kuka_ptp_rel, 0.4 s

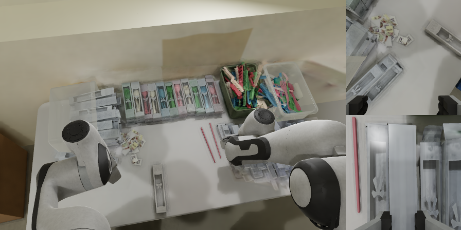R joints -2 17 5 -145 -5 163 41, 456 -278 73, 1 0 -100, 19 -98 0, 22. L joints 32 -38 -45 -167 -36 131 110, 317 268 213, 1 -1 -100, -71 -70 0, 77. Camera 71 30 1062, 47 -1 -88, 3 -100 2

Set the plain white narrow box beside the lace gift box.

R: PTP_REL {A1 8.48, A2 -1.99, A3 2.46, A4 -5.08, A5 -1.33, A6 3.02, A7 12.29}
R: GRIP(20.8)
L: GRIP(78.0)
